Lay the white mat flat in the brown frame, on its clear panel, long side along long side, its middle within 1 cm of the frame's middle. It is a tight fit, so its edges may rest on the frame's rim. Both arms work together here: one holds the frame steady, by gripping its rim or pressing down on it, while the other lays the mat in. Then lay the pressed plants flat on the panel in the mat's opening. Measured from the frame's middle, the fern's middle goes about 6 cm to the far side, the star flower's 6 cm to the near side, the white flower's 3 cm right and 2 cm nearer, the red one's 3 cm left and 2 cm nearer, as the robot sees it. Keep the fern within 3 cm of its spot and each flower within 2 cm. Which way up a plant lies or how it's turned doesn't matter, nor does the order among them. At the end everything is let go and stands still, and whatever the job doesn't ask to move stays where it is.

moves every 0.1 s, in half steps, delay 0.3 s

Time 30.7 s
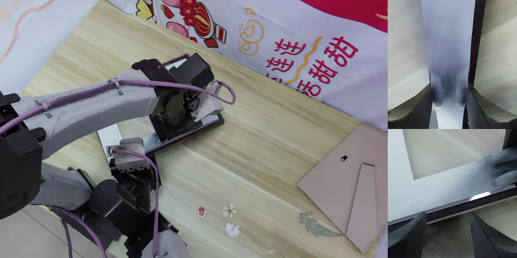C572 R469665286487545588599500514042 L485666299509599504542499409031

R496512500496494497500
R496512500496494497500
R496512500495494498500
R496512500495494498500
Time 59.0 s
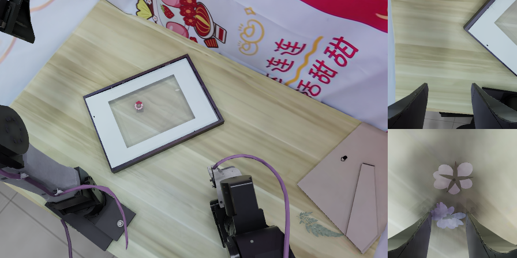C572 R524674246493596526596499529033 L421610334515593533592499460042

R496508493
R496508493
R496508493
R496508493
R497508495
R497508495
R496508493
R496508493
R496508493
R496508493
R496498493
R498488492
R497472495
R496456500
R491430518507500501490
R488408533513500503490
R473412557515500503490
R459424573515502503490
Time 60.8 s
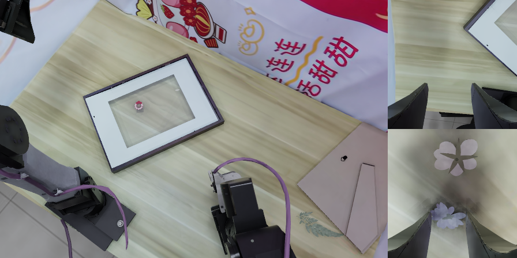C572 R525671241494598518596500529033 L421610334515593533592499460042

R464450557513502503490
R463470555507504501490
R456480563507504501490
R446480582509504500490
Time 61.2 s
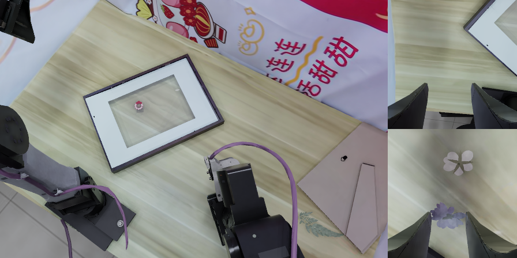C572 R521660249492597523595500530033 L421610334515593533592499460042

R459480564510504502490
R460478566512506501490
R456476572511506499490
R444476588511504499490
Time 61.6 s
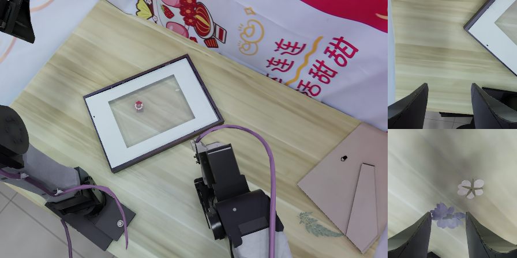C572 R514660257491597522595502531033 L421610334515593533592499460042

R461480568511504499490
R461480568512506498490
R456478572512506498490
R444478588513504500490
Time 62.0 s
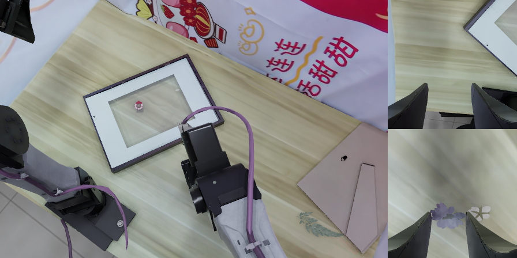C572 R508660267490597523595502531033 L421610334515593533592499460042

R459480564511504499490
R461482563511504499490
R454480571511504499490
R446480582510504497490
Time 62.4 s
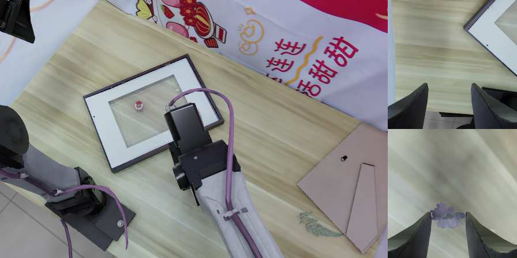C572 R501659276490596525595502530033 L421610334515593533592499460042

R461484559508504498490
R461484559508504498490
R455480566508504498490
R443480581511504499490
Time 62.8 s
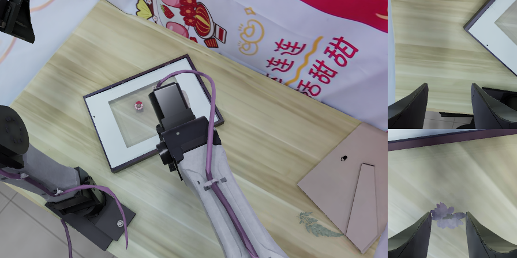C572 R494659286489596527595502530033 L421610334515593533592499460042

R458486558508504498490
R458486558508504498490
R454482564508504498490
R442482580511504499490
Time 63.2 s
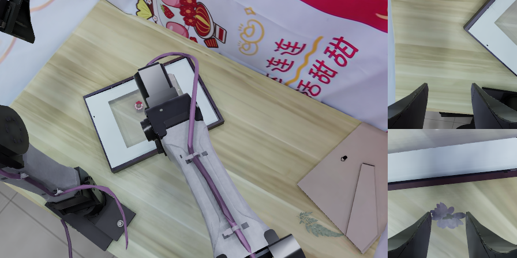C572 R488659296489595529595502530033 L421610334515593533592499460042

R459488555508504498490
R461498552508504498490
R463502551508504498490
R461504552510504497490
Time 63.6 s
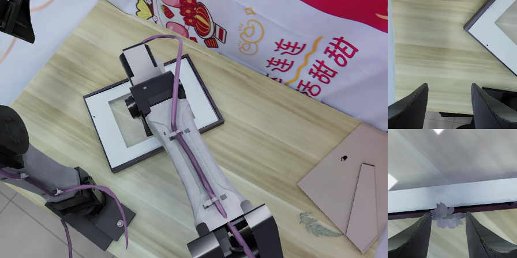C572 R481658305488595530595502530033 L421610334515593533592499460042

R472516533507504496490
R481520519507504496490
R487518514505504497490
R489518510505504497490
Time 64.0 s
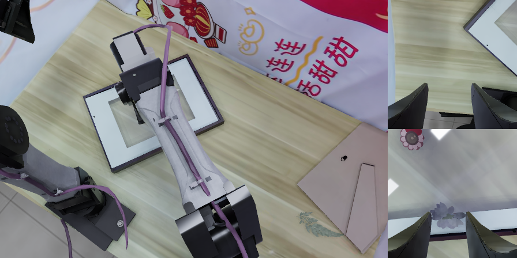C572 R477661311489595530595502530033 L421610334515593533592499460042

R492520506503504496490
R494524501
R495528498500504496490
R496528497499504494490
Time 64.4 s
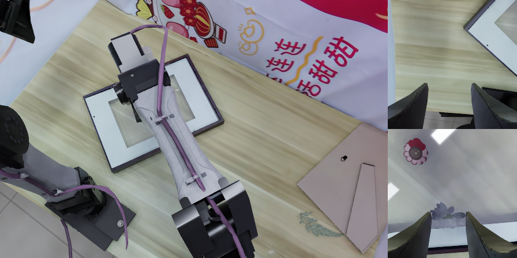C572 R476662314488594533595502530033 L421610334515593533592499460042

R496526497499502494490
R496526497502502495490
R496524497
R497516495499502494490
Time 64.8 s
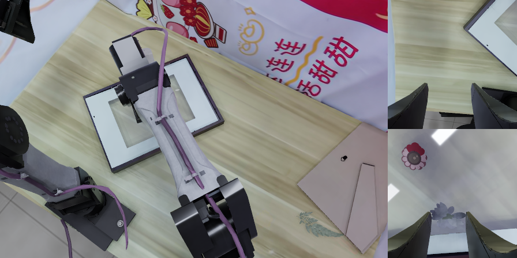C572 R476665314488594533596502530033 L421610334515593533592499460042

R496502500
R494500501
R494500501
R494500501
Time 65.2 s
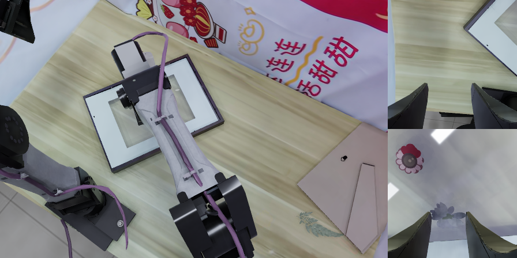C572 R476667313488594532596502529033 L421610334515593533592499460042

R495500503
R496498505
R498494505
R500492504
R499494503
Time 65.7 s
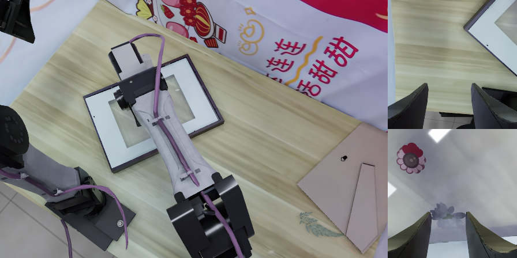C572 R475668313490594532596500529033 L421610334515593533592499460042

R499496503
hold
hold
hold
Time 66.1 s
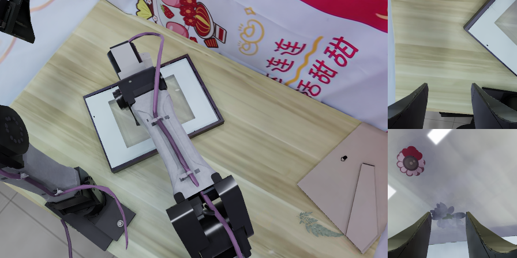C572 R475668314491594533596500529033 L421610334515593533592499460042

hold
R500500500500500500514
R499500498500500500510
R499500498500500500508
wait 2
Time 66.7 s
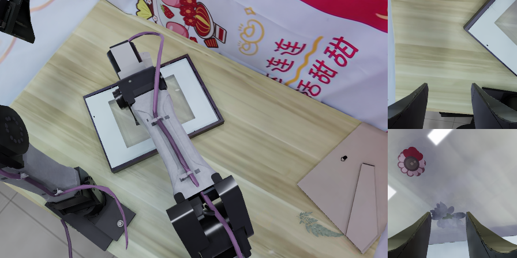C572 R475668314490594533596500529043 L421610334515593533592499460042

hold
R502488499
R501478497
R503456494
R503436494
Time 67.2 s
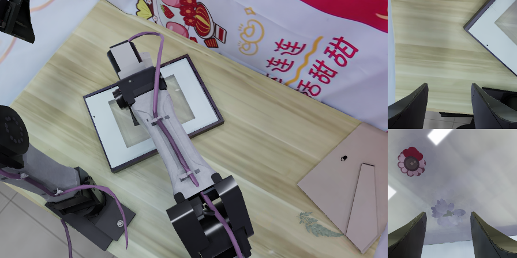C572 R475668313491594533596499529043 L421610334515593533592499460042

R520434474
R533430460506500503500
R534438462506500503500
R541448458506500503500
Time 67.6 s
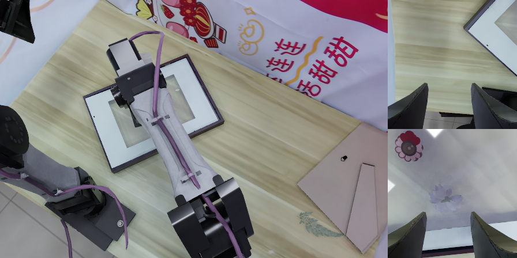C572 R477664311492595530596499529043 L421610334515593533592499460042

R550470449
R564480433498498501500
R551478455
R549476456
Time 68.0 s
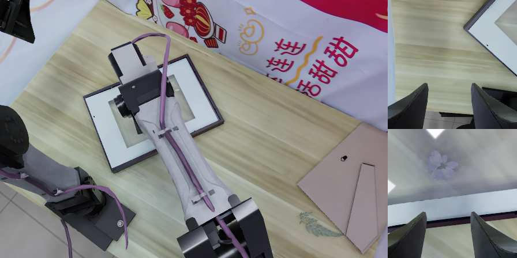C572 R481659302492595531596499528043 L421610334515593533592499460042

R552480448502496504500
R563482431
R547478455
R546480454500496504500
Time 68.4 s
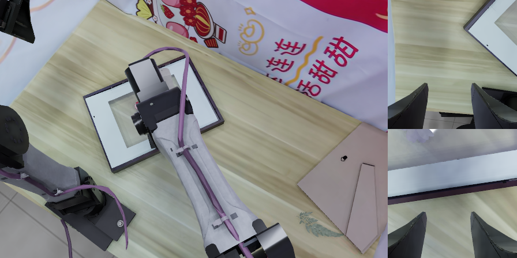C572 R490658294494595529596498527043 L421610334515593533592499460042

R548486446499494503500
R559490431497494504500
R542486451500494504500
R542484451503494505500
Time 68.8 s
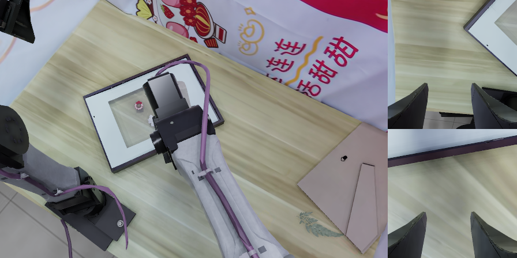C572 R498657285495596528596498526043 L421610334515593533592499460042

R547490444500494504500
R558492429497494504500
R542490451500494504500
R542494447499494503500
